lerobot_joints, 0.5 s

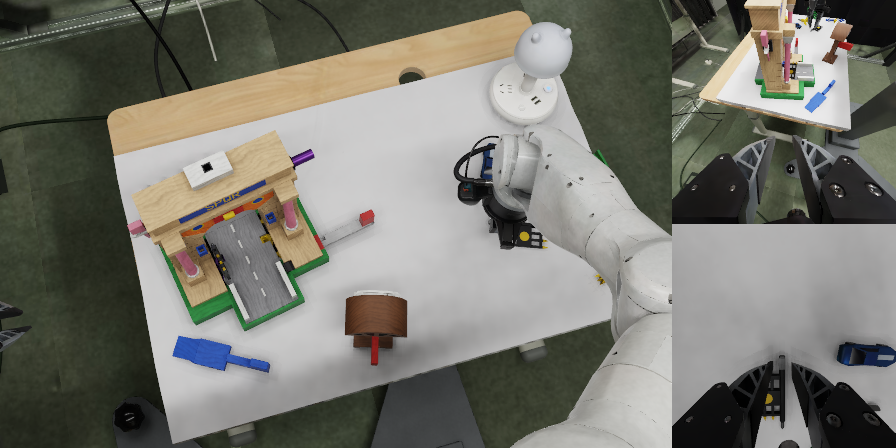R joints -40 -40 5 -53 9 19 48, 406 -407 45, 2 -1 -100, 94 -35 2, 22. L joints 26 -15 2 -78 -39 -6 -56, 389 328 222, 15 -60 -78, -97 -24 0, 21. Camera 83 -37 1230, 31 -8 -95, -26 -96 0
{"right_j1.pos": -40.2, "right_j2.pos": -40.5, "right_j3.pos": 5.3, "right_j4.pos": -53.5, "right_j5.pos": 9.2, "right_j6.pos": 19.3, "right_j7.pos": 47.7, "right_grip.pos": 28, "left_j1.pos": 26.0, "left_j2.pos": -14.7, "left_j3.pos": 2.0, "left_j4.pos": -78.0, "left_j5.pos": -39.1, "left_j6.pos": -6.0, "left_j7.pos": -56.4, "left_grip.pos": 27}

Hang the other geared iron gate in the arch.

{"right_j1.pos": -40.8, "right_j2.pos": -41.8, "right_j3.pos": 5.3, "right_j4.pos": -51.4, "right_j5.pos": 9.3, "right_j6.pos": 18.5, "right_j7.pos": 47.1, "right_grip.pos": 0, "left_j1.pos": 26.0, "left_j2.pos": -14.7, "left_j3.pos": 2.0, "left_j4.pos": -78.0, "left_j5.pos": -39.1, "left_j6.pos": -6.0, "left_j7.pos": -56.4, "left_grip.pos": 28}
